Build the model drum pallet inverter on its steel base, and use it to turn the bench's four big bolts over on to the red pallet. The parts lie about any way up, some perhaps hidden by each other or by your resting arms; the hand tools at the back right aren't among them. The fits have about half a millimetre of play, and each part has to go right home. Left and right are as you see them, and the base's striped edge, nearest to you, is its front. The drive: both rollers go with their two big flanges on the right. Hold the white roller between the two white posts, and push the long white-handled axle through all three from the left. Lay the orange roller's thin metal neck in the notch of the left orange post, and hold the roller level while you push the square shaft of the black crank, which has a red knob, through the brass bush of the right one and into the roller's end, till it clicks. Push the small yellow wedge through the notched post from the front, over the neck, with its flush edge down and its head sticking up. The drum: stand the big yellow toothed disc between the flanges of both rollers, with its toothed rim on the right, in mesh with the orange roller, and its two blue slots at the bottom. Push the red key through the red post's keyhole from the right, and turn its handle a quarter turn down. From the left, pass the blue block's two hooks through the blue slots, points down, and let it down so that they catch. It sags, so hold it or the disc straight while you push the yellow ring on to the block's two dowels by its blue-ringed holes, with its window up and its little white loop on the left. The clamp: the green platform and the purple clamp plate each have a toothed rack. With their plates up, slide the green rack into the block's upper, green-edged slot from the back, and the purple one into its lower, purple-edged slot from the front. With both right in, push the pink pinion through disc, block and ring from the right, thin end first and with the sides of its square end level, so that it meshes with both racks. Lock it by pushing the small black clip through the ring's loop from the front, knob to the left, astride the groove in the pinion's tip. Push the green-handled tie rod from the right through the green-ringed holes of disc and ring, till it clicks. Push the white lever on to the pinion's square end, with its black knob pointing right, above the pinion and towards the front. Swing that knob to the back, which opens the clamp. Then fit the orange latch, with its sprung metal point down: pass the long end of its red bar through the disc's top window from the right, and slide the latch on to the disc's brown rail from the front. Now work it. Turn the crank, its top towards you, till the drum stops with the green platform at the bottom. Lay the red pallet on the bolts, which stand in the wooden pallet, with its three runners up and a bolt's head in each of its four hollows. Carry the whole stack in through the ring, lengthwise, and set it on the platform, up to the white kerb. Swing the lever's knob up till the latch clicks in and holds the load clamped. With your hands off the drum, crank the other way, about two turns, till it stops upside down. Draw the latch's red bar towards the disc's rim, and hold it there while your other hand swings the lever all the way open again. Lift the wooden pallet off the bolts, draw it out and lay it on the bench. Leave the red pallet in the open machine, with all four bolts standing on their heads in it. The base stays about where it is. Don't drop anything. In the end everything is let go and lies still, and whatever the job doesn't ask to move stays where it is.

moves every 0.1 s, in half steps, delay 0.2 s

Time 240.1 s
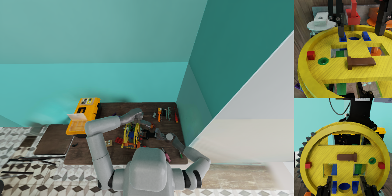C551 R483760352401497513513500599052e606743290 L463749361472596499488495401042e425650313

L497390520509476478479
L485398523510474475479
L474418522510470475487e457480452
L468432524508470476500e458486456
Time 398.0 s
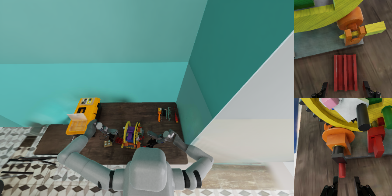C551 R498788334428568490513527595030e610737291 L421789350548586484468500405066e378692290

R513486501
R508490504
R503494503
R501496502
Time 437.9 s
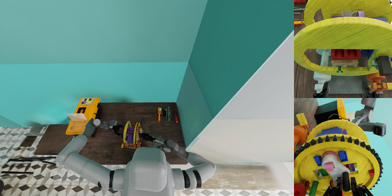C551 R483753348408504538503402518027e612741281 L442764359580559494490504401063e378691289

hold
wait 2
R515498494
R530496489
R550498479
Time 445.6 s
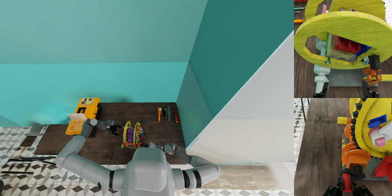C551 R489780326415550515513491599016e616738277 L436762359580559494490503401063e377691287

R504486535
R506490538
R507498542
R507506542
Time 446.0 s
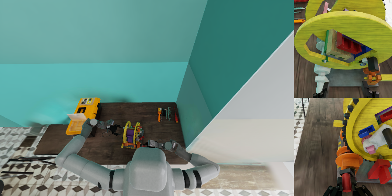C551 R490778330414550514512492599016e615738279 L436762359580559494490504401063e377691287

R506516534
R504520528
R504526522
R502528516
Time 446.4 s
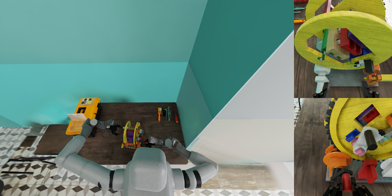C551 R491779337414549516513490599016e614738281 L436762359580559494490504401063e377691287

R502532510
R501534504
R501532497
R499534492
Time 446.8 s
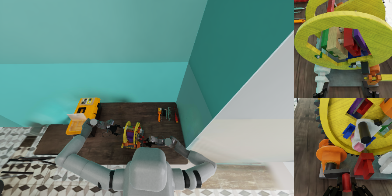C551 R491785340414549516513490599016e612740282 L436762359580559494490504401063e377691287

R498532484
R497530480
R497526474
R496522467
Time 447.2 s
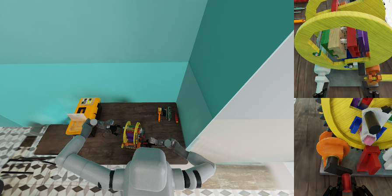C551 R491790338415549517513490599016e612741280 L436762359580559494490504401063e377691287

R496516465
R495510463
R494502460
R494496460
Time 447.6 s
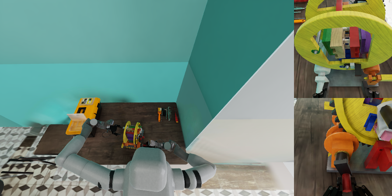C551 R490793334415549517514490598016e612742278 L436762359580559494490504401063e377691287

R494488462
R496482465
R496476472
R496472478
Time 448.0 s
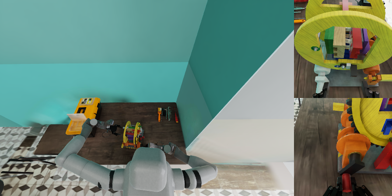C551 R490792327415550517513490599016e614741276 L436762359580559494490504401063e377691287

R498468484
R498466490
R499466498
R501466502
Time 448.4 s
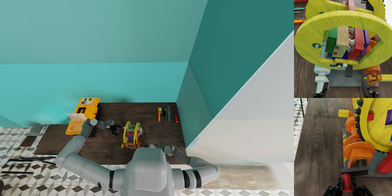C551 R489786324415550516513491599016e615739275 L436762359580559494490504401063e377691287

R502466510
R502468516
R502472523
R504474528
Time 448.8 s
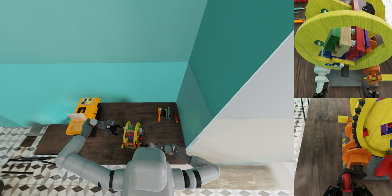C551 R489781325415550515513492599016e616738276 L436762359580559494490504401063e377691287

R505478537
R504484541
R505494543
R506500545
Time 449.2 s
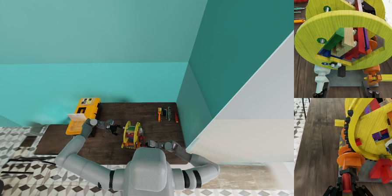C551 R490778329414550514511492599016e616738278 L436762359580559494490504401063e377691287

R506510540
R505518532
R503524526
R504528522
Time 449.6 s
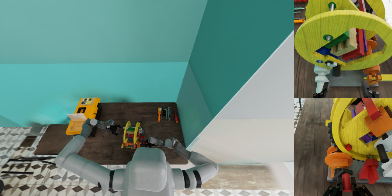C551 R491779337414549516512491599016e614739281 L436762359580559494490504401063e377691287

R503532514
R501532508
R501532502
R500528496
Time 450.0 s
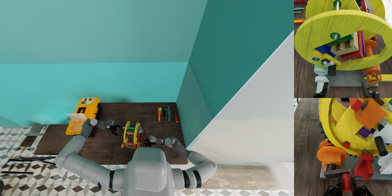C551 R491784340414549516513490599016e612740282 L436762359580559494490504401063e377691287

R500524494
R500516496
R500514494
R498516490
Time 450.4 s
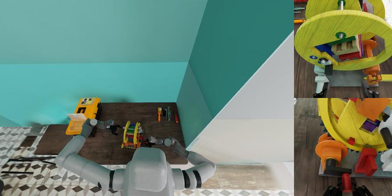C551 R491788340414549516513490599016e612741281 L436762359580559494490504401063e377691287

R500520487
R500518487
R498516488
R499512492e495508491
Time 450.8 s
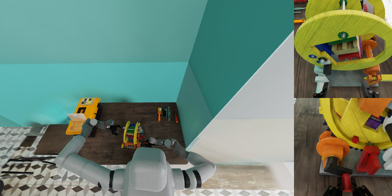C551 R491790339414549517513490599016e612742280 L436762359580559494490504401063e377691287

R500508494
R500504496
R500504496
R500504496
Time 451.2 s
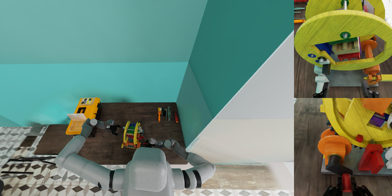C551 R491791338414549516513490599016e611742279 L436762359580559494490504401063e377691287

R500504496
R500504496
R500504496
R499512485
R498516477
R496514478
R496512478
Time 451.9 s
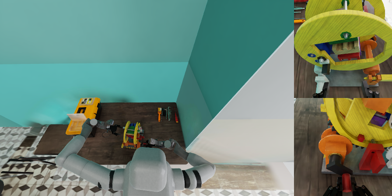C551 R491792337415549517514489599016e611743279 L436762359580559494490504401063e377691287

R498508477
R497508475
R497506475
R497504475
